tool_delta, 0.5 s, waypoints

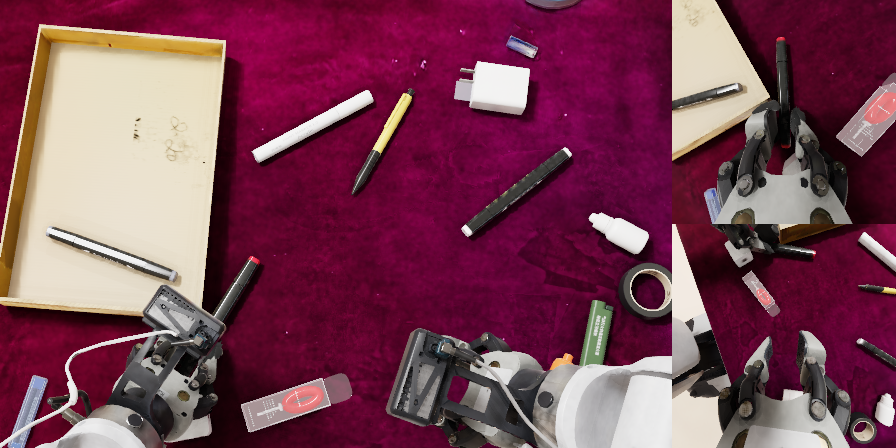R 82 804 56, -64 73 22, 33 0 95, 35. L -140 894 94, 30 72 62, 84 11 -54, 14. Camera 911, 0 97 24, 100 0 0

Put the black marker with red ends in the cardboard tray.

R500500500500500500500 L542483465500499500486
